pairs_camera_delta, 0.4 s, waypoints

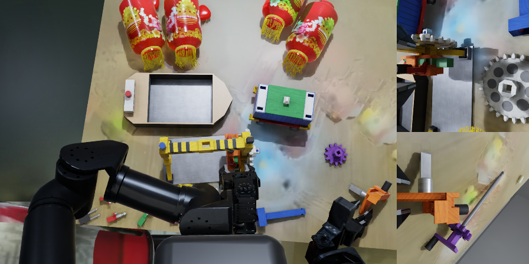R 458 219 1114, 75 -38 55, 67 46 -59, 30. L 95 97 1005, -1 -29 96, -100 7 2, 45. Camera 1162, 0 -24 -97

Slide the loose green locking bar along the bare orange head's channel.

R: position x=+1 y=-1 z=+0 rotation rx=+0.1 ry=+0.0 rz=+0.1 grip=-30 | L: position x=+0 y=+0 z=+0 grip=+1
